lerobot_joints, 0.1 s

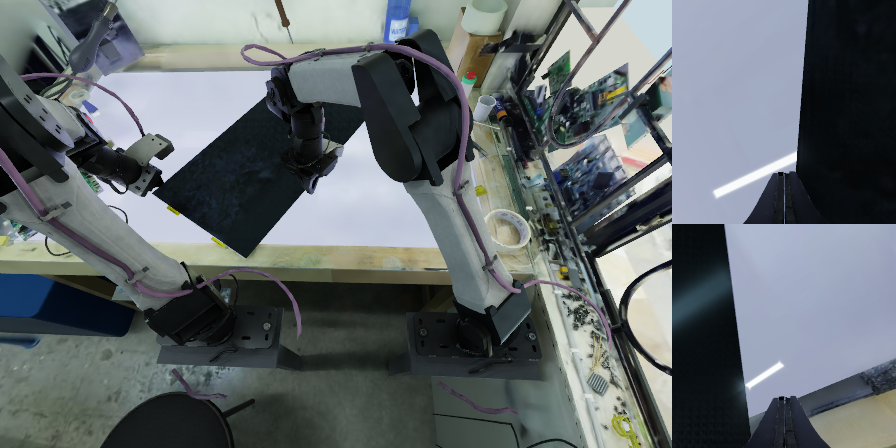R joints 42 136 110 -71 -10 70, 300 83 23, -21 4 -98, -48 -88 7, 0. L joints 42 110 62 -25 16 69, 317 447 14, 39 -2 -92, -45 -88 -17, 0. Camera -82 -2 549, 48 4 -87, 4 -100 -2
{"right_j1.pos": 41.5, "right_j2.pos": 136.4, "right_j3.pos": 109.8, "right_j4.pos": -71.0, "right_j5.pos": -9.9, "right_j6.pos": 69.9, "right_grip.pos": 0, "left_j1.pos": 42.4, "left_j2.pos": 110.0, "left_j3.pos": 61.7, "left_j4.pos": -24.9, "left_j5.pos": 16.2, "left_j6.pos": 69.1, "left_grip.pos": 0}

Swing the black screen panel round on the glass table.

{"right_j1.pos": 41.3, "right_j2.pos": 136.7, "right_j3.pos": 108.6, "right_j4.pos": -69.2, "right_j5.pos": -9.9, "right_j6.pos": 69.5, "right_grip.pos": 0, "left_j1.pos": 42.1, "left_j2.pos": 110.2, "left_j3.pos": 60.0, "left_j4.pos": -27.7, "left_j5.pos": 14.7, "left_j6.pos": 68.8, "left_grip.pos": 0}
